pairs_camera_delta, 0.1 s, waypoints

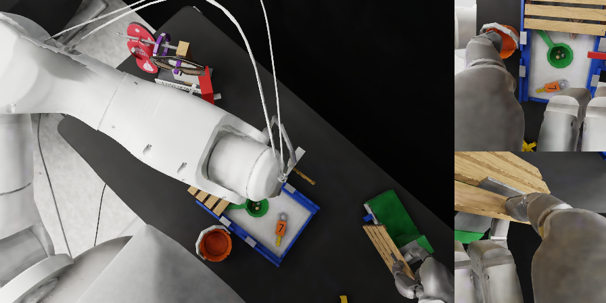R 413 255 801, -13 -3 99, -89 44 -10, 3, tips -36 -93 189, -34 -102 189, -19 -80 96, 0 -82 92, 20 -87 81. L 33 63 699, -43 4 90, 90 -7 43, 89, tips -56 52 199, -57 156 198, -17 78 100, 1 80 93, 21 83 84. Camera 998, 0 -21 -98

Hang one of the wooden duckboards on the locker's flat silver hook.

R: position x=+11 y=-7 z=+2 rotation rx=-0.1 ry=+0.4 rz=+0.2 grip=-3 thumb thumb_x=+0 thumb_y=+0 thumb_z=+0 index index_x=+0 index_y=+1 index_z=+0 little little_x=+0 little_y=+0 little_z=+0 | L: position x=+0 y=+1 z=+1 rotation rx=-0.2 ry=-0.2 rz=-0.1 grip=+3 thumb thumb_x=+0 thumb_y=+1 thumb_z=+0 index index_x=+0 index_y=+0 index_z=+0 ring ring_x=+0 ring_y=+0 ring_z=+0
